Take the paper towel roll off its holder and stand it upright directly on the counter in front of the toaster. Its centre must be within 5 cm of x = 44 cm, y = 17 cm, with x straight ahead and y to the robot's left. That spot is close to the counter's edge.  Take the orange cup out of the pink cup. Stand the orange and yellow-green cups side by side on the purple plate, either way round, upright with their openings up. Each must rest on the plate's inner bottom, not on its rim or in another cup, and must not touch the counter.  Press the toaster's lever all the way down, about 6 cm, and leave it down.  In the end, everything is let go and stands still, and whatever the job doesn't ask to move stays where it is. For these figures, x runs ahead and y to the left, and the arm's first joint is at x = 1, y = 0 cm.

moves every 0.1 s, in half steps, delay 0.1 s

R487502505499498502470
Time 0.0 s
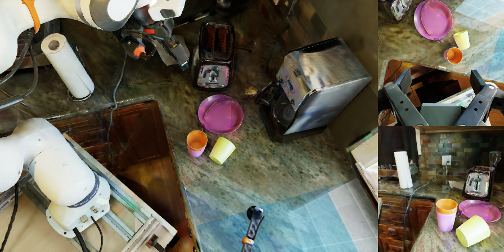C563 R494655380534594497550479416087e392589291

R476502508499496502470
R448506519500492504473
R423508525498488508483
R418508522498490508493
R410506521497488510500
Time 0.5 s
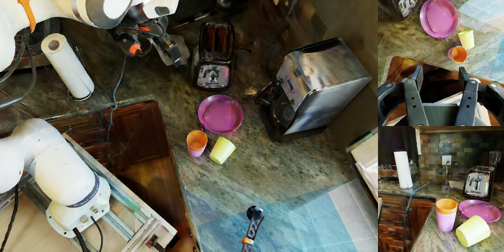C563 R489657384532595498554480419057e392589290

R406504519497488510500
R401506521499488511500
R421504513498492508500
R421504513498492508500
R415506514497492510500
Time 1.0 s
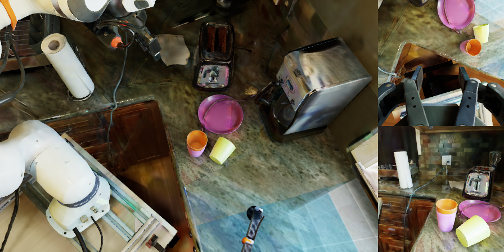C563 R474658390528596500562482424057e392590287

R406508519497490510500
R422504513498492508500
R422504513498492508500
R418504514497490510500
R406506519497490510500
